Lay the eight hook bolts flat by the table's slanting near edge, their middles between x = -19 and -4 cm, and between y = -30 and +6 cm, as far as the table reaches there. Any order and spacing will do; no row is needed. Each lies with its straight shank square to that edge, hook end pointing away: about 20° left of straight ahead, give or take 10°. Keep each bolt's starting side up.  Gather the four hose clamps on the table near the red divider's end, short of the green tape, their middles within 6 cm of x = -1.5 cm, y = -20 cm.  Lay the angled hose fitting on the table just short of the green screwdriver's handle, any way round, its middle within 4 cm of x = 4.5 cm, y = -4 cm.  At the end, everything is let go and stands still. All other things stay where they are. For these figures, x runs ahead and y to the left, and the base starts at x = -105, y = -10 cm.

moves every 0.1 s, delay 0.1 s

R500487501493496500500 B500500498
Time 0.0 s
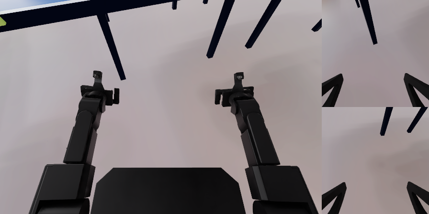C560 R575634347510554584599485499100e580608231 L434633349490555583598518500099e429608232

R499473502486492501500 L497499500
R504442513490491500500 L497499500
R507425519492491499500 L497499500
R504424517492491499500 L498499500
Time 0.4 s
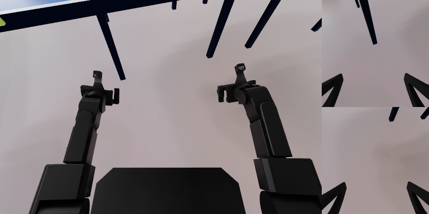C560 R574620347498576565598489516100e587603241 L434633349490555583598518500099e429608232

R504430514491491498500 L498499500
R505433512490491498500
R505433512489490497500
R504435511489490496500e585410549
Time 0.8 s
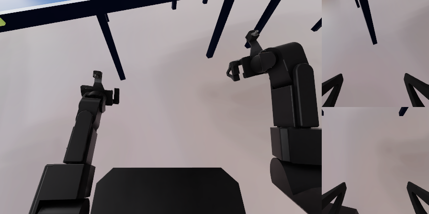C560 R574599350488586550595496529100e600588256 L434633349490555583598518500099e429608232

R509439510489489491500
R517445504486488486500
R509444507487489490500e537379536
R506448507487490490500
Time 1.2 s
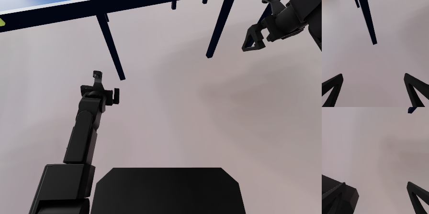C560 R575571352488595530588496548100e623542274 L435633349490555583598518500099e429608232

R512449507486491489500
R511448509487491491500e487396519
R517446512488493489500
R516446514489493488500
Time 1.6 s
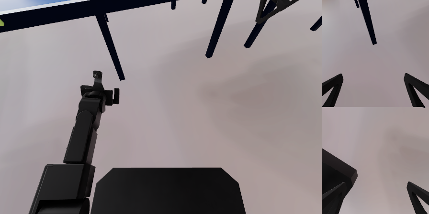C560 R577551354493599512579498561100e619506282 L434633349490555583598518500099e429608232

R510448517489492489500
R509446519494495492500e442426511
R515443523500501494500e446443506
R514448520501502498500
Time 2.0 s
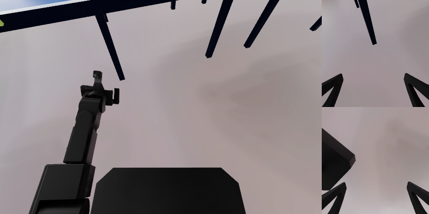C560 R575530359498600500570501571100e602477286 L434633349490555583598518500099e429608232

R516469520503502498500
R514487514502502497500
R504499504
R500505500496500499500
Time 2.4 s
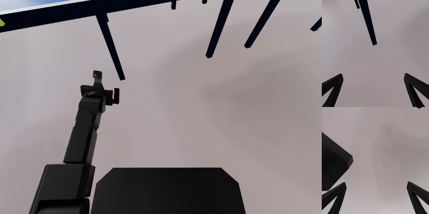C560 R581521364499600505572497569100e593469287 L434633349490554584598518500099e429608232

R499503499496500499500 Le502487501
R499500499497500500500e501492505 L499500498e502485501
R499492499e501488503 L500495499e502484501
R499491498e501488502 L501495499e502484501
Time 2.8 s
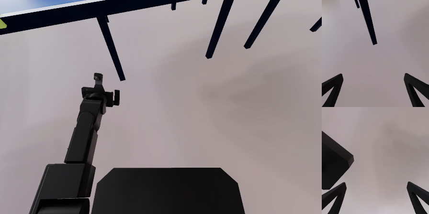C560 R581523364499600503572499569100e593470288 L434636349490554584598518500099e429607232

R498485499e497485501 L501496499e502487501
R498489504 L501496499e504487502
R499493504e494491507 L502496500
R500497503 L502494500
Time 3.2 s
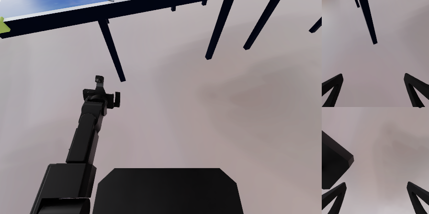C560 R583519365499600504572498570100e595467288 L436636347489555583598518501099e433604231

R499499500497499499500 L500494502e501486503
R499498500497499499500e500492505 L499496501e501485503
R498495499e500490504 L500496500e501484503
R498491499e501488502 L501493500e501484502
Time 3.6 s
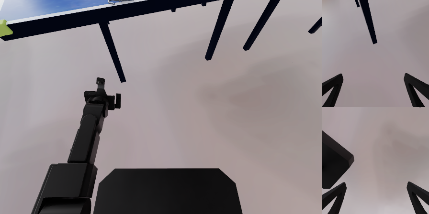C561 R584523366499600502571499570100e596469290 L437640347489555583598518501099e435605231

R498483499e497484500 L501492501e500487501
R500488504500499499500e493489505 L501493500e502487504
R501491505e493490506 L501492501
R500495503498500499500 L502491502
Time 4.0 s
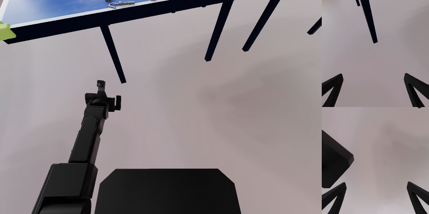C560 R580522370499600504571498570100e591470293 L432643349488556582598518502099e431606233

R499499500 L502494502e503486505
R499498499e500492505 L501496501e502485505
R499493499e501489503 L501493502e502484505
R499490499e501487502 L500490503e501483505
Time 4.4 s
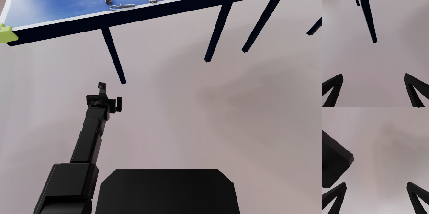C560 R582524369499600502571499570100e592470293 L434646349489555583598518501099e432605233

R498485499e497485500 L501489503e500486504
R499491504e493490506 L501489503e502486507
R501494504e494492506 L502490502
R499495502e497492505 L502491502
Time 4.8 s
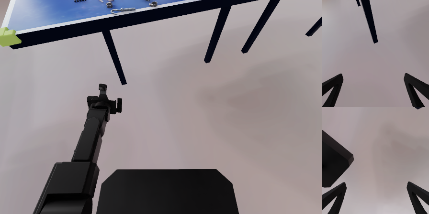C560 R582523371499600503571498570100e592470294 L434647349489555583598518502099e432605234

R499494499 L501492502e501486506
R499494499 L501494503e501486507
R499493499e501489502 L501496501e501484506
R499487499e498486501 L502493501e500487503
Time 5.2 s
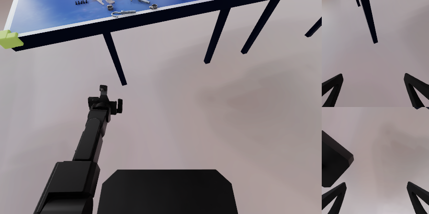C560 R583524371499600503570499571100e593471295 L434650348487555583598518503099e435605233

R499492504499500500500e494491506 L502492501e502486508
R500493504e494492506 L503491501
R499496502 L502490502e503486508
R499499500 L502493503e502486508
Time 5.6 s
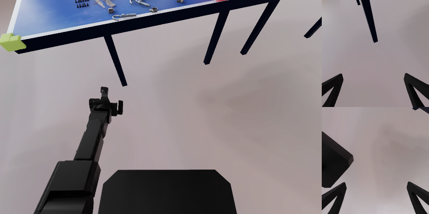C560 R581523368498600505572498570100e590471291 L433652344488554583598518502099e433604231

R500498498496499498500e499492505 L501496501e502484508
R500494498497499499500e500490504 L501493500e501483507
R499485499e497485501 L501491501e500486503
R500488504e493490505 L502491502e502486510
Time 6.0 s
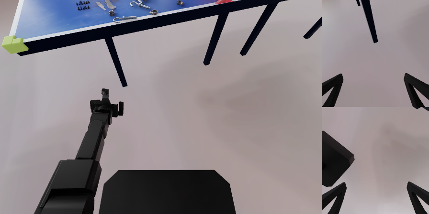C560 R584520371499600502571499570100e592467295 L435650348488555583598518502099e435599235

R500491505e494491506 L502491502
R499496503e495492505 L502492501e503486509
R498498499 L501494500e502486509
R499496498 L500495500e501486508
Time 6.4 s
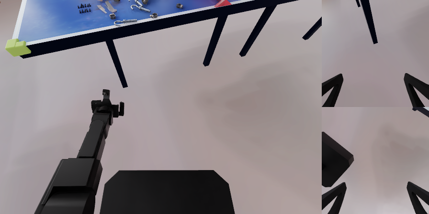C559 R582525376498600504571499570100e590472300 L434657352488555583598518502099e434604239

R500494498497499498500 L500495500e501486507
R500494498497499498500 L501494500e501486507
R499491499 L501495500
R499497504499500499500 L501496500
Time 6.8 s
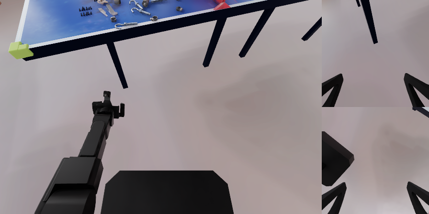C561 R582529372499600503571499571100e589476296 L433663347488554583598518503099e434607236

R499499504 L500496499
R499501502 L501495501e502488511
R499503499497499500500 L500496501e502486511
R501499497496499499500e500493504 L500498498e502483510
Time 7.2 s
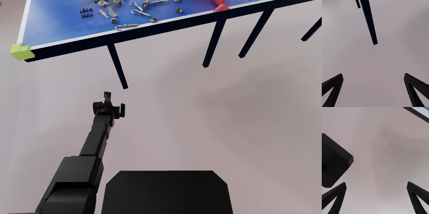C559 R584526375498600504572498569100e590473298 L435662351489555583598518501099e435603241

R501491498497500498500e500488502 L500493498e501483507
R499483499e497484500 L500491500e500486502
R500490504e494491505 L501491501e502484513
R501493504e494493506 L501491500
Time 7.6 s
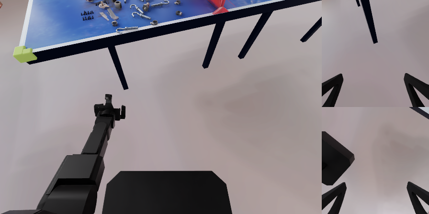C560 R584529372499600503572499570100e589476295 L434667347489555583598518502099e435605238

R499495502e496492505 L501492499e502485511
R498492499 L500492499e502485510
R498492499e499490502 L500495499e502485510
R498492498 L500494499e501485508
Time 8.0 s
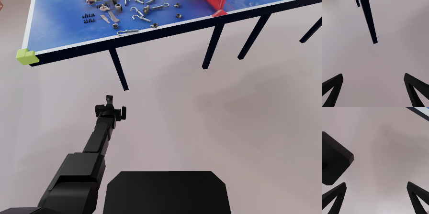C560 R583528375499600503571499570100e588475299 L434667347488555583598518503099e436603240

R498488499 L499493500e500489502
R500495503499499500500 L500494499
R500498503 L500494499
R499500502 L501494501e502486516
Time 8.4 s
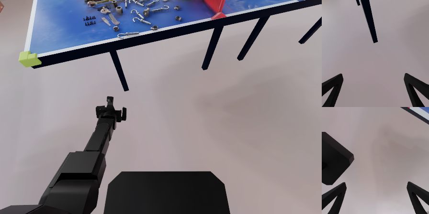C560 R583529372499600504572498570100e587477295 L433670345488555582598518502099e435604239

R499502499497499499500 L500497500e502483517
R500497497496499498500e498492504 L500501496e502482514
R500489498497499498500e499487502 L500490498e502482509
R499482499e497484500 L500488500e500486502
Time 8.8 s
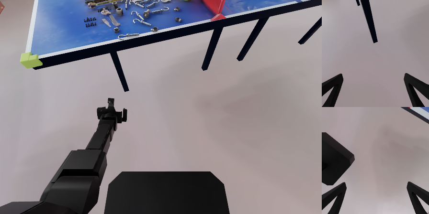C560 R584534375499600502572499570100e588480299 L435676347488555583598518502099e436605245

R499485500e497487500 L500489501e500489501
R499489500e497490500 L500490499e500493497
R498492499e499493499 L500490499e499497494
R498495499 L500492499e499500494
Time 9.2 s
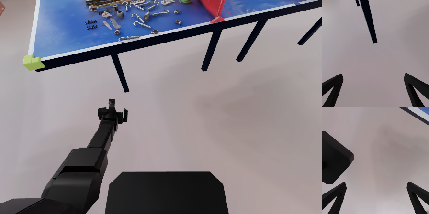C561 R584533374499600503571499570100e588481298 L435677346489556582598518501099e437606244

R498499499 L500493502
R498501499
R498501498 L499500498
R498501499 L499500498
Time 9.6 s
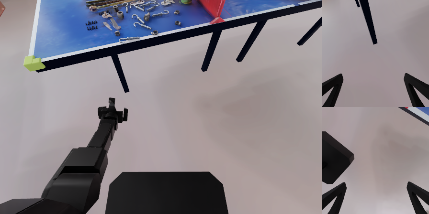C561 R584530375500600502571499570100e587477299 L435673348489555583598518501099e437602245

R498500499 L499500498
R498500499 L499501498
L499501498
hold
hold
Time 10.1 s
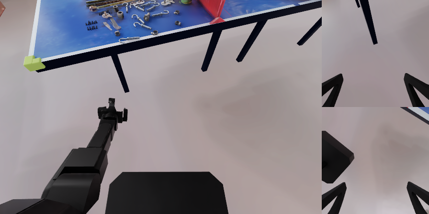C561 R584530375500600502571499570100e587477300 L435673348489555583598518502099e436602246

B505500505
B510499509
B515499512
B519498513
B520498514
B521497514
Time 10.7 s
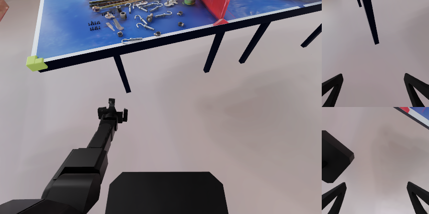C560 R581532381500600502571499571100e585479305 L433675352488555583598518502099e435604250

B521497514
B521497514
B521497514
B521497514
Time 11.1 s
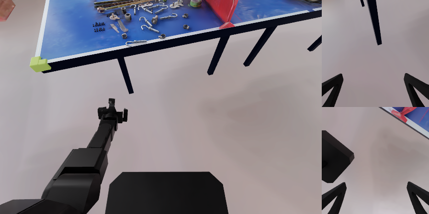C560 R580530381500600502570499571100e584477306 L432673353488555583598518502099e435602250

B520497514
B520497514
B520497514
B520497514
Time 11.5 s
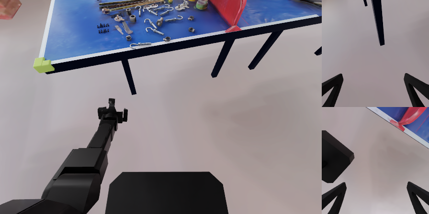C560 R584532378500600502571499571100e587478302 L435675350488555583598518502099e437603248

B521497514
B521497514
B521497514
B521497514
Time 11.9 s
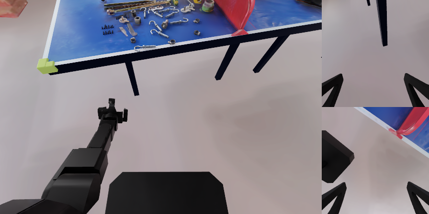C560 R584532376500600502570499571100e588478300 L435675347488555583598518503099e438604245

B521497514
B521497514
B520497514
B520497514
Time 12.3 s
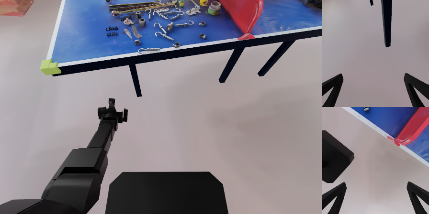C560 R579534380500600502570499571100e584480305 L431677352488555583598518503099e434605249

B520497514
B520497514
B521497514
B521497514
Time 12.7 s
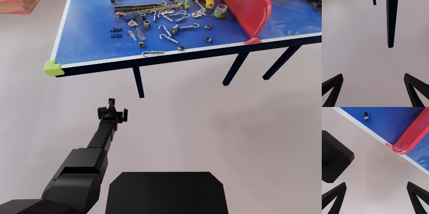C560 R586532378500600502571499570100e590478303 L438675351489555583598518502099e439603249

B521498514
B521498514
B521498514
B521498513
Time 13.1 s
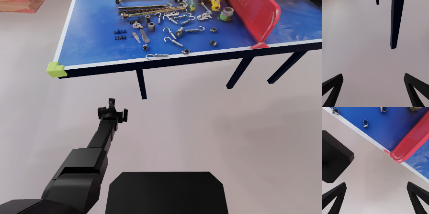C560 R581534377500600502571499571100e585481302 L433677350488555583598518502099e435606247

B521498513
B521499514
B521499514
B521499514
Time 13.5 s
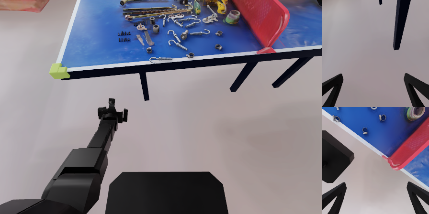C560 R584531377500600502571499571100e588478302 L436674349488555583598518502099e438603247

B521499514
B521499514
B521499514
B521499514
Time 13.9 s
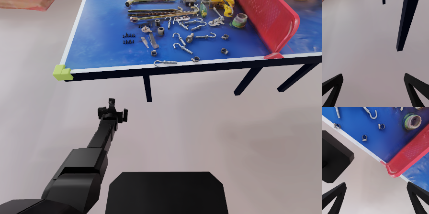C560 R580532379500600502570499571100e584478304 L432675351488555583598518503099e435603248

B521499514
B521498514
B521498514
B521498514
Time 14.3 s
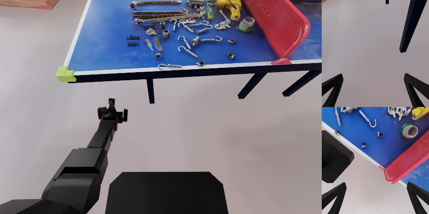C560 R584532379500600502571499571100e587478303 L435675351488555583598518502099e437604249

B521499514
B521499514
B521499514
B521499514
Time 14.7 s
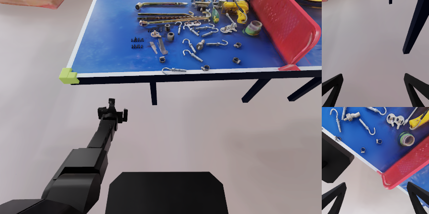C561 R581533375500600502571499570100e585479299 L433676348489555583598518502099e434604246

B521498514
B521498514
B521498514
B521499514
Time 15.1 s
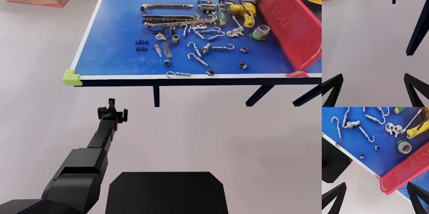C560 R579533378500600502571499571100e583479303 L431676351488555583598518502099e433604248

B521499514
B521499514
B521499514
B521498514
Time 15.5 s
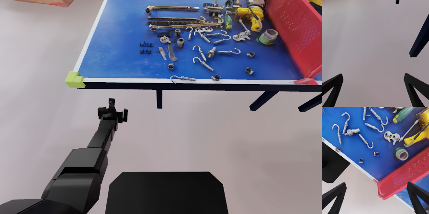C560 R579531374500600502571499571100e583478299 L431674346488555583598518502099e433603244

B521498513
B521498514
B521499514
B521499514
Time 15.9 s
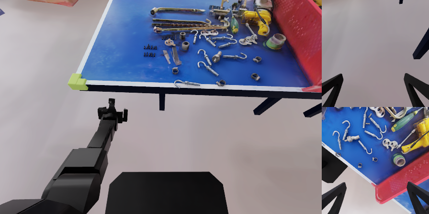C560 R583533377500600502571499570100e586479302 L434676350489555583598518502099e436604248

B521499514
B521499514
B521498514
B521498514
